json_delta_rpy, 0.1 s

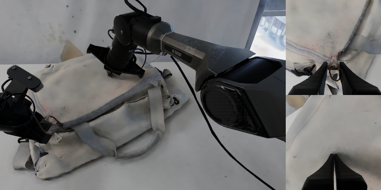R 507 73 127, 48 34 -81, -11 -89 -45, 0. L 313 215 112, 55 -18 -82, -52 -84 -16, 22. Camera -2 -25 449, 78 1 -63, 0 -100 -1

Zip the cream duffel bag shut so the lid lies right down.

{"right": {"position": {"x": -0.5, "y": 0.0, "z": -1.1}, "rotation": {"roll": -0.3, "pitch": 0.1, "yaw": 0.2}}, "left": {"position": {"x": 8.0, "y": 8.5, "z": 3.6}, "rotation": {"roll": 0.1, "pitch": 0.1, "yaw": 1.5}, "grip": 0.00}}
